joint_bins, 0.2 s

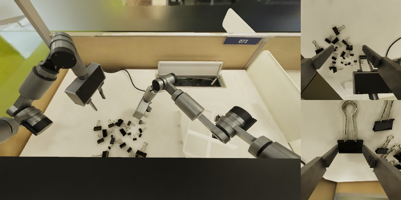R joints 155 -113 -128 -28 37 73 146, 539 87 20, 14 36 -92, -94 35 0, 50. L joints -136 -83 138 -106 -47 126 -137, 491 249 186, 0 0 -100, 95 -33 0, 64. Torso joints 655. Base. Head 0 54. Camera 147 -1 694, 58 1 -82, 1 -100 -1

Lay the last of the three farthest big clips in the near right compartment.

129 129 129 117 128 138 133 24 128 128 128 128 128 128 128 179 128 128 128 128 128 128
